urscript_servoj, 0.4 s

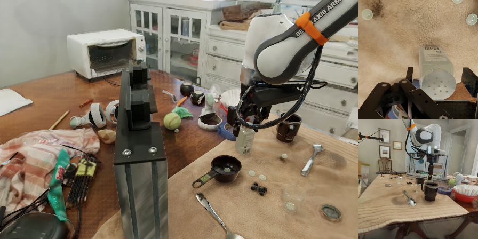R joints -15 20 0 -123 -1 143 21, 553 -146 76, 0 0 -100, 58 82 0, 70. Camera 390 516 500, 45 -73 -51, -84 -54 2
servoj([-0.2578, 0.3540, -0.0028, -2.1425, -0.0200, 2.4946, 0.3677])
rq_move(53)

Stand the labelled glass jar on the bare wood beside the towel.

servoj([-0.2619, 0.3738, -0.0023, -2.1465, -0.0240, 2.5195, 0.3531])
